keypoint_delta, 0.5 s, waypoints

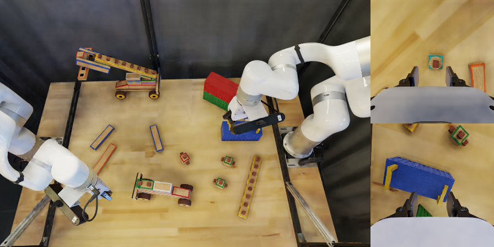R 191 832 420, 0 100 0, -95 0 -30, 47. L -329 923 173, 2 100 -1, -76 2 65, 48. Camera 988, -2 90 44, 100 2 0

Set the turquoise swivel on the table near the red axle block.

R500500500504500501495500499 L493546498493499505500502499
